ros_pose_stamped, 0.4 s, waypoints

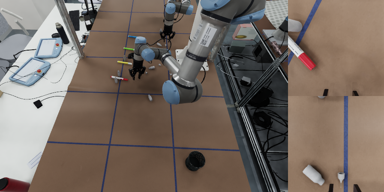R 216 -183 63, 0 0 -100, -100 3 0, 40. L 472 259 33, 11 24 -96, -84 -49 -22, 47. Camera 383 1114 1006, 2 -57 -82, -100 -3 0
right_pose: {position: {x: 0.2157, y: -0.1834, z: 0.0633}, orientation: {x: 0.697, y: -0.717, z: -0.001, w: 0.001}}
right_gripper: {position: 0.0401}
left_pose: {position: {x: 0.4720, y: 0.2592, z: 0.0332}, orientation: {x: -0.864, y: 0.485, z: 0.011, w: 0.134}}
left_gripper: {position: 0.0470}

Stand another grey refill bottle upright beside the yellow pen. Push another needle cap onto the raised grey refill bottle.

right_pose: {position: {x: 0.2158, y: -0.1833, z: 0.0545}, orientation: {x: 0.697, y: -0.717, z: 0.000, w: 0.001}}
right_gripper: {position: 0.0397}
left_pose: {position: {x: 0.3703, y: 0.4082, z: 0.0484}, orientation: {x: -0.787, y: 0.515, z: 0.284, w: 0.189}}
left_gripper: {position: 0.0473}
